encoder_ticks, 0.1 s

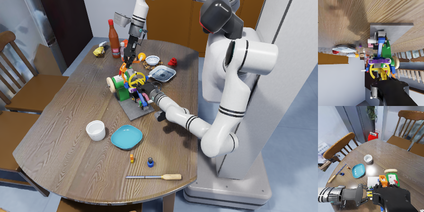R joints 72 71 -123 -82 -92 -72 197, 434 -55 275, 28 36 -89, 64 -76 -11, 24. L joints -6 -105 136 93 10 6 146, 364 -30 183, 63 -75 -19, 77 64 1, 18. Camera 158 725 807, 11 -70 -71, -99 -15 -1
2866,2857,652,1116,1002,1224,4287,24,1982,857,3599,3110,2159,2112,3706,18

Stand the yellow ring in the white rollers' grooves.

2858,2863,646,1110,994,1232,4291,0,1982,857,3599,3110,2159,2112,3706,0
